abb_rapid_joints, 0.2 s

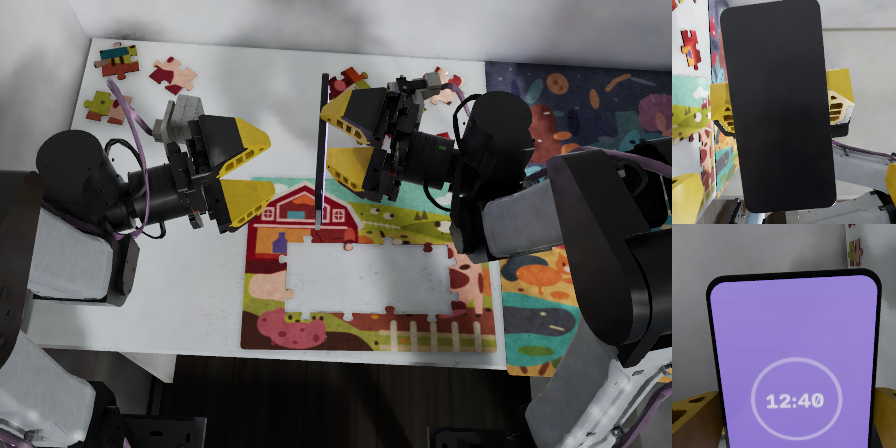R joints 13 109 34 68 -62 90, 333 1 145, 24 97 -5, -10 -3 -99, 74. L joints 0 98 17 79 70 -90, 284 74 155, 34 -94 -1, 5 0 100, 94. Camera -17 10 730, 39 -3 -92, 4 -100 5
T_ROB_R: MoveAbsJ [13.5,108.9,34.4,67.9,-62.1,89.6], vmax, fine, tool0;
T_ROB_R: g_MoveTo 73.7;
T_ROB_L: MoveAbsJ [0.0,98.3,17.0,78.7,69.9,-90.2], vmax, fine, tool0;
T_ROB_L: g_MoveTo 94.4;

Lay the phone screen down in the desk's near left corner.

T_ROB_R: MoveAbsJ [14.0,108.6,36.0,70.5,-63.5,89.6], vmax, fine, tool0;
T_ROB_R: g_MoveTo 61.8;
T_ROB_L: MoveAbsJ [-0.4,98.6,17.5,80.1,70.7,-90.4], vmax, fine, tool0;
